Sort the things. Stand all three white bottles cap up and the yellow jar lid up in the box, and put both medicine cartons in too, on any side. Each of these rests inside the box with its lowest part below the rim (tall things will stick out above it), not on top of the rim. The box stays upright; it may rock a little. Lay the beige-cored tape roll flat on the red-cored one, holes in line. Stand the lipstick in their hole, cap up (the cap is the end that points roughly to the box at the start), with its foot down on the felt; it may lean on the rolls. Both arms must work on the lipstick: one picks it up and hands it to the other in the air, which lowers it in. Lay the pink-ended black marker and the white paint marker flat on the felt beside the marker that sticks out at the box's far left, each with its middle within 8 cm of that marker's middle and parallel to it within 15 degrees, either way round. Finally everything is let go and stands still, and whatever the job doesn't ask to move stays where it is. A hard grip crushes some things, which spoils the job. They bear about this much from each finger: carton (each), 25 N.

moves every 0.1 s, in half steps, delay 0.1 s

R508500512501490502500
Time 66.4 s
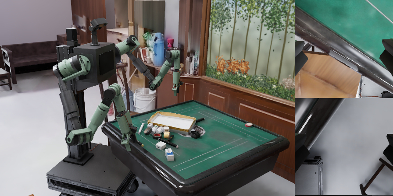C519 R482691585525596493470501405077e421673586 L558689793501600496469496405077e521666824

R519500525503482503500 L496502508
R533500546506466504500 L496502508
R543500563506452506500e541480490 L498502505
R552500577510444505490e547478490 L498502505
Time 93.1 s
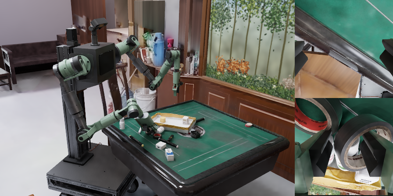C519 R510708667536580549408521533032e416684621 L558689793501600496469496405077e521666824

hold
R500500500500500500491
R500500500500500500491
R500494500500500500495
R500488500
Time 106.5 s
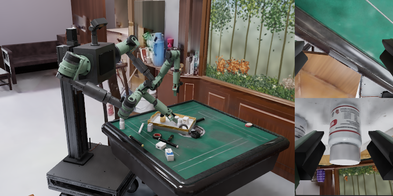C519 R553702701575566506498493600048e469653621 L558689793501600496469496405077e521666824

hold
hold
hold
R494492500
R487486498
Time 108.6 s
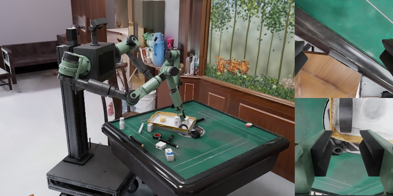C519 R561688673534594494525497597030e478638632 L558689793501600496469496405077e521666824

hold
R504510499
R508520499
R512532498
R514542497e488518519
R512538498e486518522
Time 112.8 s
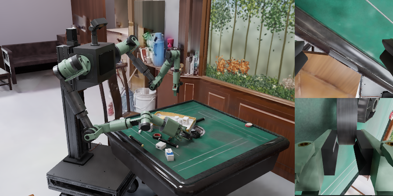C519 R565703643577556530541420543018e426680616 L558689793501600496469496405077e521666824

R500500500500500500513
R490494495500500500510
R478486493
R476484491
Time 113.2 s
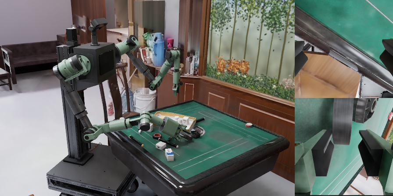C519 R564702643578555530541419543029e425681616 L558689793501600496469496405077e521666824

R475484490
R482484491498500501500
R490486495497500503500
R493484498483496512500
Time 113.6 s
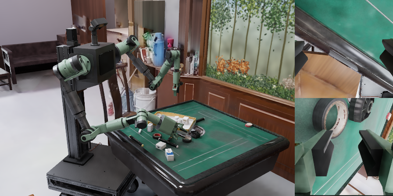C519 R560699642577556530541420543029e424681614 L558689793501600496469496405077e521666824

R491484499471492519500
R496484499459486527500
R499490503449482535500
R503486503447478537500
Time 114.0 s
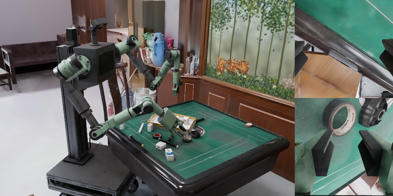C519 R558697642563575519550442565029e439673613 L558689793501600496469496405077e521666824

R502488506449476543500
R502486506457476540500
R503486508463478538500
R502494506474486528500
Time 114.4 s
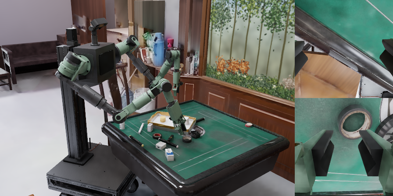C519 R557696643534594498547485587029e465655617 L558689793501600496469496405077e521666824

R504490505484490516500
R500496500493494509500
hold
hold
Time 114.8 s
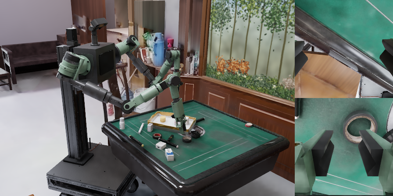C519 R557695643523597490542500591029e474645622 L558689793501600496469496405077e521666824

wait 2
R504516499
R508532497
R511546496
R513558495
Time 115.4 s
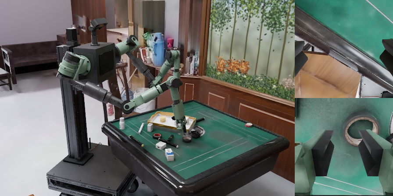C519 R558699643523597490542500591029e473646622 L558689793501600496469496405077e521666824

R511548494
R507534495
R504522499e494508513
R504512499e496506512
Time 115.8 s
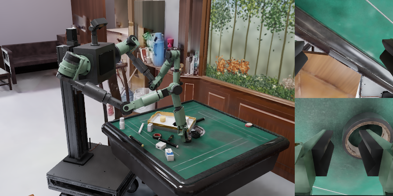C519 R560708642523597489542500591029e472648622 L558689793501600496469496405077e521666824

R502506499500500500478
R500500500500500500478
R501500502500500500487
hold
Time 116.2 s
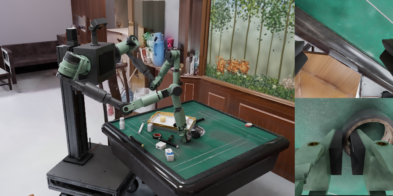C519 R561710642523597489542500591008e471648624 L558689793501600496469496405077e521666824

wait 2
R500494500
R500488500
R500470500
R500452500
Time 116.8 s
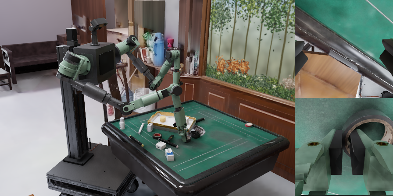C519 R560708642523597489542500591008e472648624 L558689793501600496469496405077e521666824

R502456499
R502466499
R500482500
R500496500
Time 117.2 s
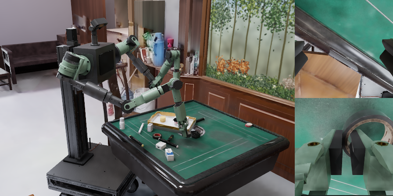C519 R561700642523597489542501591008e474645624 L558689793501600496469496405077e521666824

hold
hold
R480496505
R461494509
R427492517
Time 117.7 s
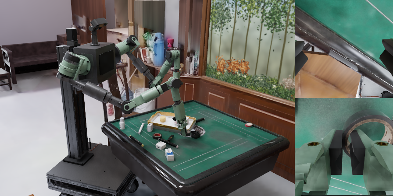C519 R558698643523597489542500591008e472647623 L558689793501600496469496405077e521666824

R400488524
R387490527
R381492529
R383502528
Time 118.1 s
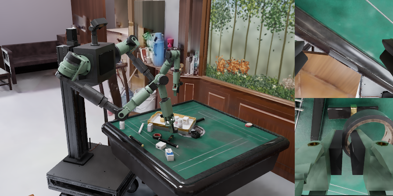C519 R537695647524597489542500591008e464657622 L558689793501600496469496405077e521666824

R388512526
R418526520
R446536515
R472530505
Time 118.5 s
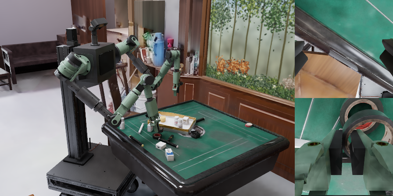C519 R516699653523597489542500591008e453667623 L558689793501600496469496405077e521666824

R492522501
R500510500
hold
hold
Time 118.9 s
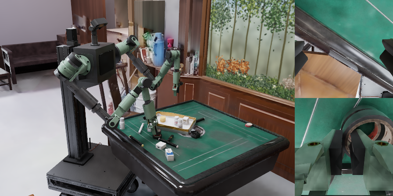C519 R514702653523597489541500591008e450669623 L558689793501600496469496405077e521666824

hold
R502504499
R502506499
R502510499
R504514499
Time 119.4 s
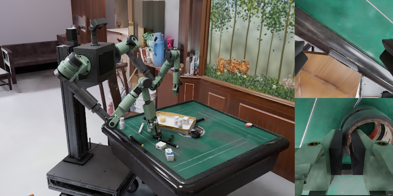C519 R514703653523597489541500591008e449670623 L558689793501600496469496405077e521666824

R502512499
R500508500
hold
hold
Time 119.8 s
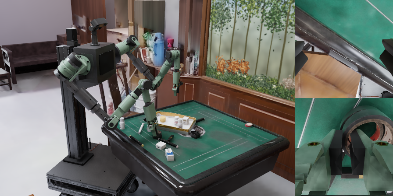C519 R515705653523597489542500591008e448670623 L558689793501600496469496405077e521666824

R499500498500500500516
R499500498500500500516
R500500500500500500513
hold
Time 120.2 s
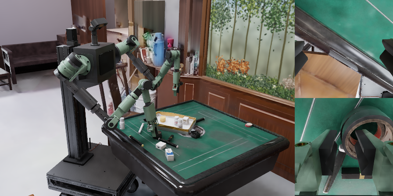C519 R515706653523597489542500591022e448670623 L558689793501600496469496405077e521666824

hold
hold
R498492501 L490500489493498498500
R498484501 L481498477488496496500
R497468499 L461498454484494497500
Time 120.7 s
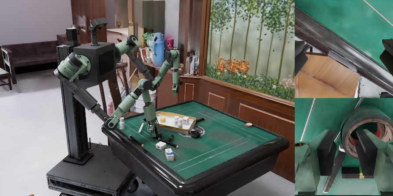C519 R514705653523597489542500591023e449670623 L557689791503600493470494405077e520667824

R495454498 L443496435478492499500e465524485
R492444484 L431496424480492503500e466522476
R489436470 L423496419485492505500
R491438455 L421496413488492508491
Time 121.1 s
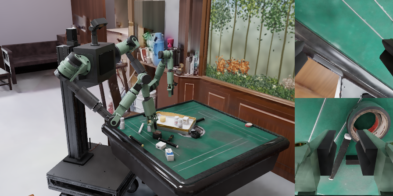C519 R513695651523597489542500591023e453667622 L544688777503598479477480405077e513672818

R490444446e528472452 L421496413489492512491e472510444
R493462456e519478457 L421494413492492513488e477504451
R495476468 L422494415496494514495
R497488484 L421494413497494516493
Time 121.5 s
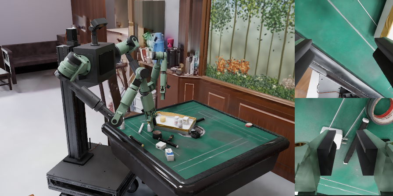C519 R511684641523597489542500591023e458662615 L527687758496596473487472405064e506674804

R499498496 L421494413497494516495e473498446
L419494414499492515492e480494456
L422494415501494516495
L422494415504494518492
